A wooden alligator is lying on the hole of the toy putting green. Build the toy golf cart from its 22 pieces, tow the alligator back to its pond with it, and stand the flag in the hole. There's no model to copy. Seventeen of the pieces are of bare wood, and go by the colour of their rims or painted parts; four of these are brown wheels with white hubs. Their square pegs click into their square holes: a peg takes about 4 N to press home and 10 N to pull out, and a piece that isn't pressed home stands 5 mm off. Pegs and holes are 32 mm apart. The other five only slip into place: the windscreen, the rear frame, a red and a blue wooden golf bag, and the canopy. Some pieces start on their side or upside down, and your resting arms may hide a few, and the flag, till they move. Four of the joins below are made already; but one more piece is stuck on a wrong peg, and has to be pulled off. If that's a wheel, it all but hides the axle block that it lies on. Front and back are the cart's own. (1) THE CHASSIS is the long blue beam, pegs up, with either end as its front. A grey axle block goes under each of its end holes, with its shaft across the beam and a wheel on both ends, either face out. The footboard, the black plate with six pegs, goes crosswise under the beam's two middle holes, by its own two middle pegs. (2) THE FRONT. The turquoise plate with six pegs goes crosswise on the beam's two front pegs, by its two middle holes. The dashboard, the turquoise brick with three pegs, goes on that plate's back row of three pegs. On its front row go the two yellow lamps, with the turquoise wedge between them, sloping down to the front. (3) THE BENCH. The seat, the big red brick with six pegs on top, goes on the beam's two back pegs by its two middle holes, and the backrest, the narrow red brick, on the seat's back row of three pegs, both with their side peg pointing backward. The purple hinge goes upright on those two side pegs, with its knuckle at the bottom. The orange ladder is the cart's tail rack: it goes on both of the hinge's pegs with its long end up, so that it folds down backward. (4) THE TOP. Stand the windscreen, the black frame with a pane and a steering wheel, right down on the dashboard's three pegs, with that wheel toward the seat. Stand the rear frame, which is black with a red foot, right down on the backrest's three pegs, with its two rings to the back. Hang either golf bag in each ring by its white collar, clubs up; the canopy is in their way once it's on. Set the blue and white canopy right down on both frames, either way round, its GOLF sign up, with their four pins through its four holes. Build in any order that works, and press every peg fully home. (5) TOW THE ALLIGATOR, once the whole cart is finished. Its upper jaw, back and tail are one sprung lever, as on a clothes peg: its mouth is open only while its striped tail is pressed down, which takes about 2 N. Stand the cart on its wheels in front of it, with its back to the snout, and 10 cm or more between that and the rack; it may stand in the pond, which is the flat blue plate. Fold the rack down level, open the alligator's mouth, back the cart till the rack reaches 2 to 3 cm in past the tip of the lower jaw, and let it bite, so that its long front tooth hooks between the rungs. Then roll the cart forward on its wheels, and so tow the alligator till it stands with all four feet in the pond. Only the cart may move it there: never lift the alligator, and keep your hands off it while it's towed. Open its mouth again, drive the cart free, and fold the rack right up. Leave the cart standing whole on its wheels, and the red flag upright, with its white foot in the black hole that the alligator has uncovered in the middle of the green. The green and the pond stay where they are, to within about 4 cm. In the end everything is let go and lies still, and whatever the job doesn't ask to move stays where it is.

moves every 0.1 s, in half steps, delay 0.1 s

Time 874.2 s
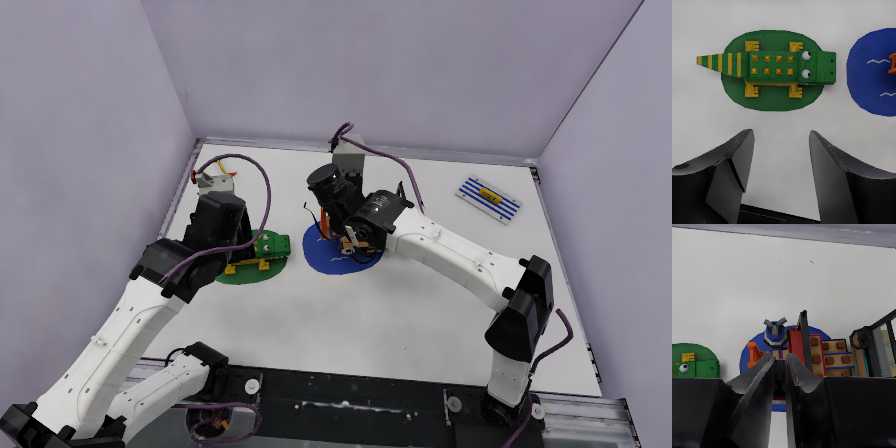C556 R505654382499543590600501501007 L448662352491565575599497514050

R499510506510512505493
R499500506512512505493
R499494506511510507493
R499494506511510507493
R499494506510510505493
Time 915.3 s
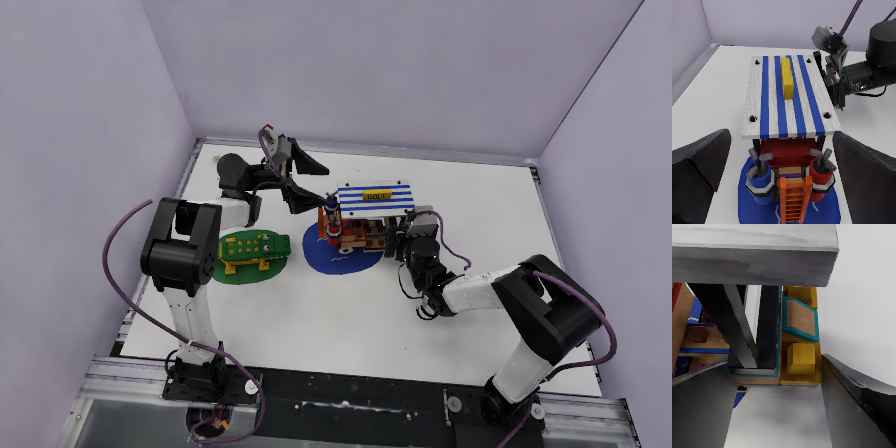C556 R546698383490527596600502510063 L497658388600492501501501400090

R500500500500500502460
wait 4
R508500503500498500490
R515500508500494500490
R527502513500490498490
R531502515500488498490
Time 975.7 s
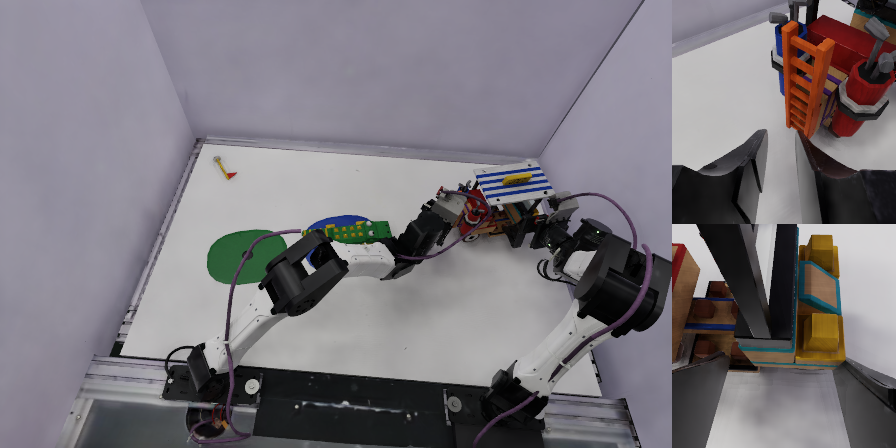C556 R632705395476534591597504524086 L571692390559516579579505439027

R518456524517506492500 L407408547504474482500
R521446528521508488500 L425408542506478481500
R526426525523508488500 L423426542504476484500
R526410517523508488500 L418444538501476488500
R527394507524508486500 L403456540499472490500
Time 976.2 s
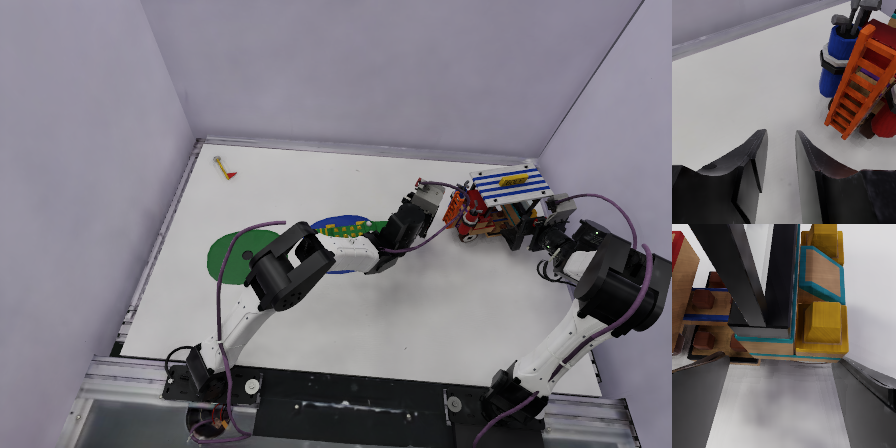C556 R630706394474536590597507525086 L559690396554516583583502445027

R525396509524506486500 L420448536501474490500
R528376499521510488500 L415442541503472488500
R531370489519512490500 L413440539503472488500
R531360477517514494500 L399448540501470488500
R528376487517512492500 L418444538501474488500
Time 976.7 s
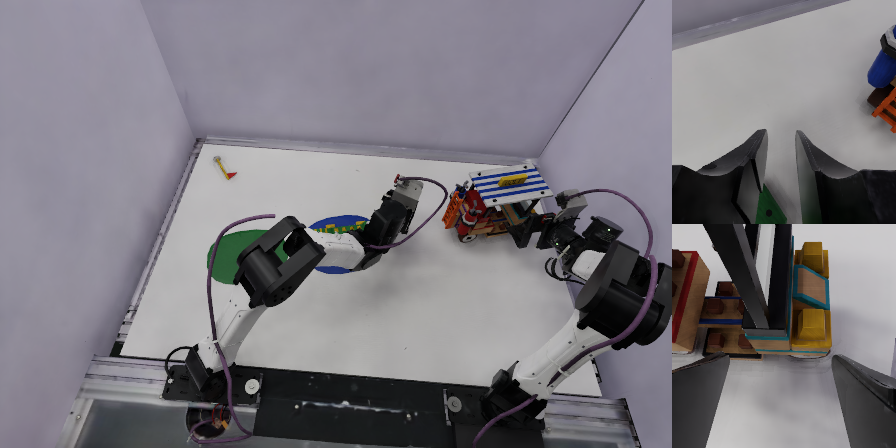C556 R632695390477536590597507522086 L545693401546520587588502453027

R522406498517510492500 L415446541503472488500
R515436512517506492500 L411448539503472490500
R516446518517506492500 L400456538501470492500
R518444520519506490500 L416452533503474490500
R518442520519506490500 L414450537503472490500
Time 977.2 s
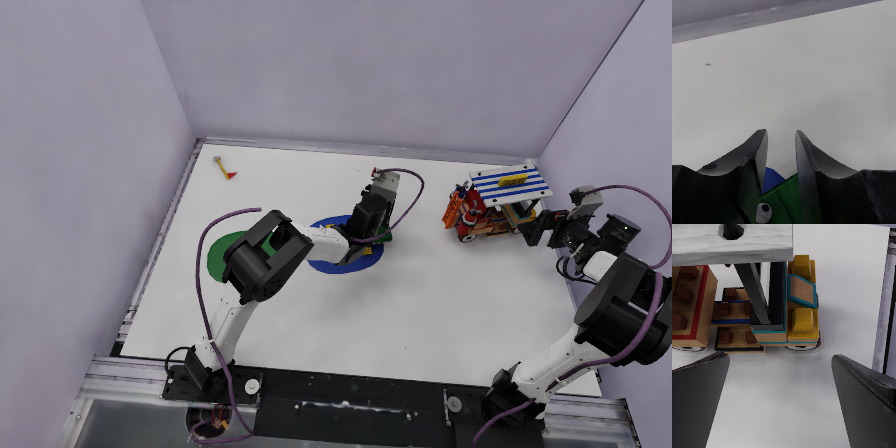C556 R633690387479536591598509519086 L531694407536522591593500463027

R518442520519504488500 L412452535503472490500
R518444520520504486500 L402458538501470492500
R518450518518504486500 L416454531503474492500
R516460516515502488500 L414454533503474492500
R515476514509502491500 L410460531503474494500
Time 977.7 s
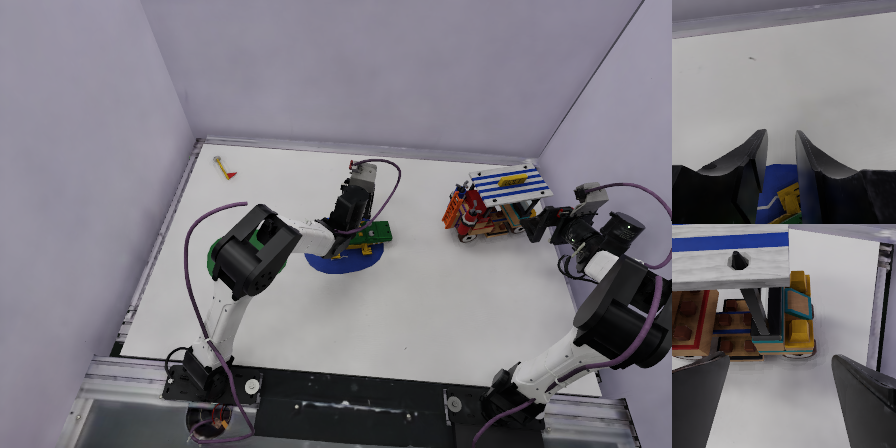C556 R634685388481531593598505518086 L519695413528524593596498472027

R511486509505502494500 L400464534501472494500
R507492507 L416460529503474494500
R504500502 L416460529503474494500
R500504500 L415462527501474494500
R500506500 L400466532498472496500
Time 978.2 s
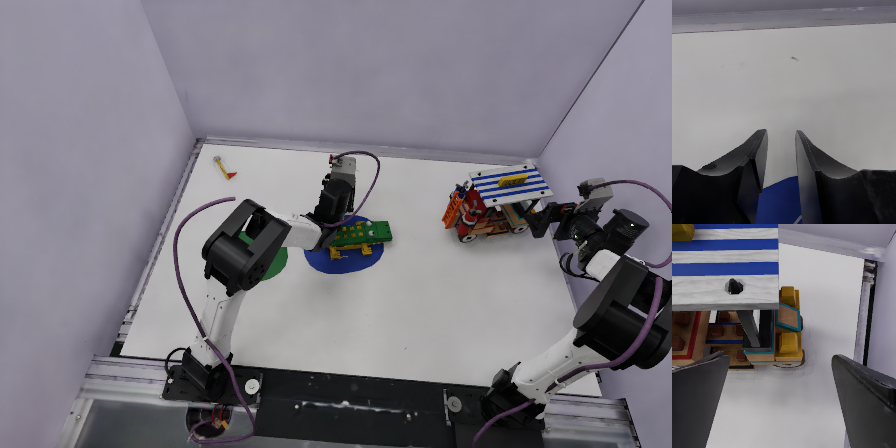C556 R636683389483529594598502517086 L508697418520525595598498480027

R500506500 L415464527500474496500
R498506500 L411470527498474498500
R498506500 L413474521498476498500
R498506500 L401480526496474500500
R498506500 L418478520496476500500
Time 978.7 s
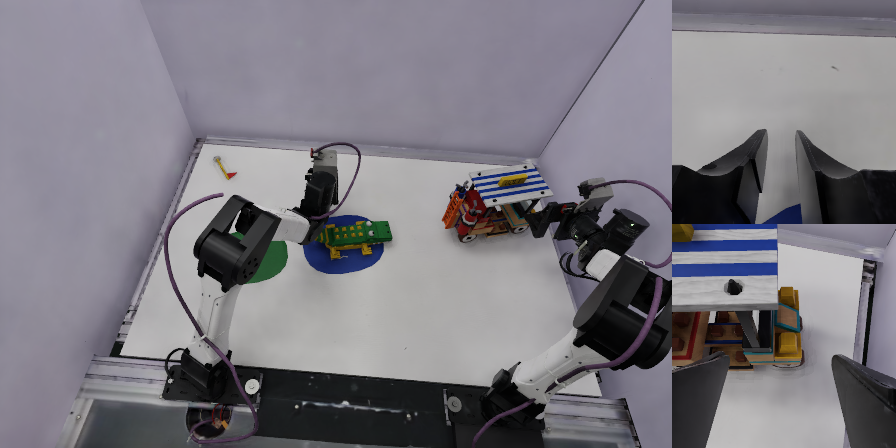C556 R636683390483529594598502517086 L493698424509527596600496492027

R498506500 L413480521496476500500
R498506500 L415482521496476500500
R498506500 L403482526494474499500
R498506500 L419480522496478500500
R498504500 L417482526496476500500
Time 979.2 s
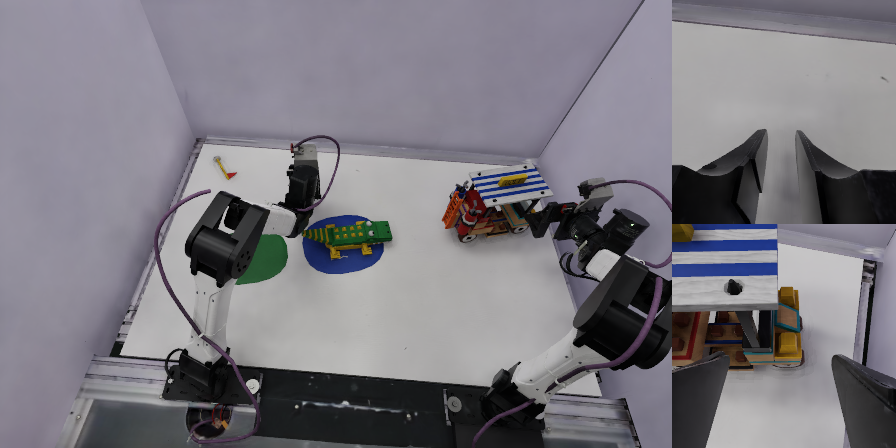C556 R636683390483529594598502517086 L478700429498530595600497503027

R498504500 L420480530496476500500
R498504500 L410482535496474500500
R498504498 L425484528496478500500
R498504500 L417498528494476499500
R500504500 L419508526492476501500
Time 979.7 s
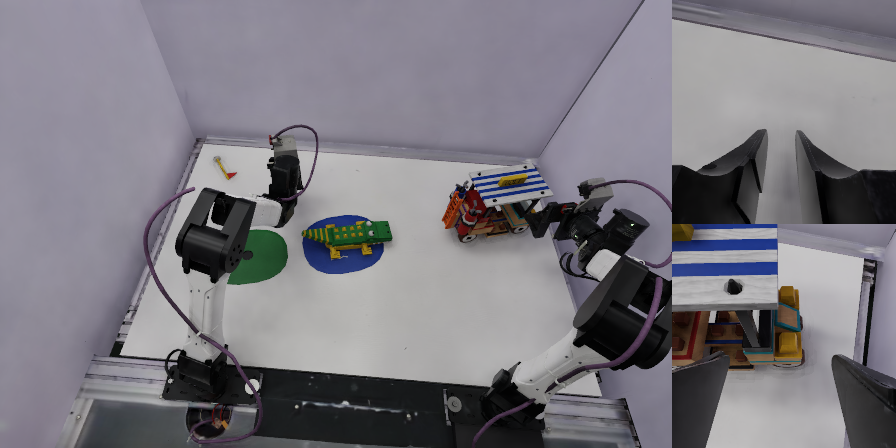C556 R636683389483530594598502517086 L465698434490531595599496512027

L410512533490474501500
L423504524492478501500
L417502524492478501500
L417502524492478501500
L408502533492474501500
